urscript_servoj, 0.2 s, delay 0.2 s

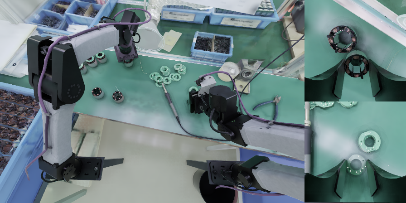R joints 28 84 18 30 6 4, 294 -172 19, 77 28 -58, 34 -94 0, 42. L joints -22 137 115 -43 -22 -36, 513 153 35, 49 22 -84, 34 -94 -5, 46. Camera 52 1 556, 39 3 -92, 3 -100 -2
servoj([0.4843, 1.4576, 0.3134, 0.5240, 0.1079, 0.0774]) # right
rq_move(132) # right
servoj([-0.3810, 2.3952, 1.9991, -0.7551, -0.3911, -0.6270]) # left
rq_move(120) # left

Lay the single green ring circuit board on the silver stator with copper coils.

servoj([0.4851, 1.4540, 0.3185, 0.4988, 0.1027, 0.0710]) # right
rq_move(167) # right
servoj([-0.4377, 2.0907, 1.7062, -0.6486, -0.2911, -0.4190]) # left
rq_move(255) # left
